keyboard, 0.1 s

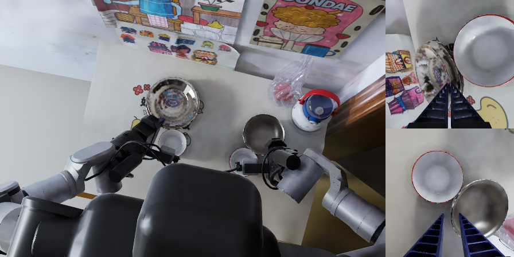R 211 1381 144, -23 94 24, -7 -26 96, 27. L -89 1390 245, 50 71 51, -35 70 -63, 6. Camera 1435, 0 99 16, 100 0 0

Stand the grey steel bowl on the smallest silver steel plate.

R> f3 w1 x8 L> w1 z15
